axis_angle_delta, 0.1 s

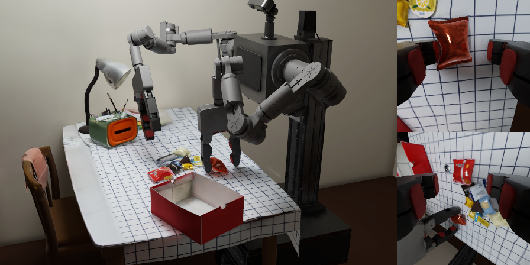R 483 -108 159, -3 59 -81, 2 -81 -59, 106. L 222 38 30, -10 -11 -99, -99 9 9, 106. Camera 943 1740 851, -32 -88 -34, -94 34 0

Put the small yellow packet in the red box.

right position: 0.0 0.0 0.0
left position: -2.7 0.2 0.1; rotation: -0.02 1.00 0.03 1.4
